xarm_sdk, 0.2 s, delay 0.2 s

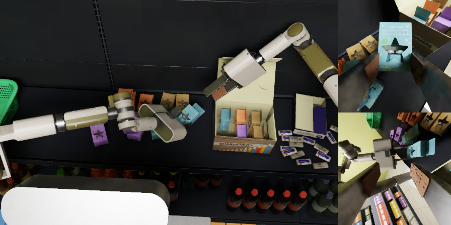R 577 -185 257, -31 73 -61, 37 -49 -79, 56. L 570 -96 105, 52 -51 -68, -72 -69 -2, 45. Camera -61 -82 1083, 56 3 -83, 5 -100 0
right.set_servo_cartesian([576.9, -185.2, 257.5, -127.6, -6.6, 28.2])
right.set_gripper_position(566)
left.set_servo_cartesian([569.8, -96.4, 105.2, -178.0, -46.8, -47.7])
left.set_gripper_position(459)

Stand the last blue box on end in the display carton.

right.set_servo_cartesian([578.7, -187.4, 256.4, -127.5, -6.6, 28.1])
right.set_gripper_position(564)
left.set_servo_cartesian([551.7, -99.0, 175.3, -170.1, -62.9, -66.9])
left.set_gripper_position(424)
